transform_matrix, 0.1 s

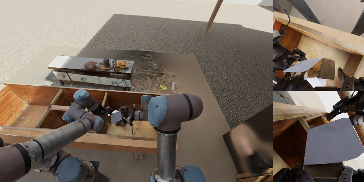R 427 146 440, 23 87 -43, 55 24 80, 77. L 361 217 505, 5 -37 -93, -38 85 -36, 78. Camera -75 -1 1329, 66 1 -75, 5 -100 3
right matrix: -0.799 0.555 0.232 0.427 0.421 0.241 0.874 0.146 0.429 0.796 -0.427 0.440; gripper: 0.077
left matrix: -0.922 -0.384 0.054 0.361 -0.376 0.851 -0.368 0.217 0.095 -0.359 -0.928 0.505; gripper: 0.078

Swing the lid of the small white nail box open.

right matrix: -0.798 0.556 0.233 0.427 0.423 0.242 0.873 0.145 0.429 0.795 -0.429 0.439
left matrix: -0.894 -0.446 0.049 0.345 -0.429 0.818 -0.383 0.207 0.131 -0.363 -0.923 0.496; gripper: 0.077
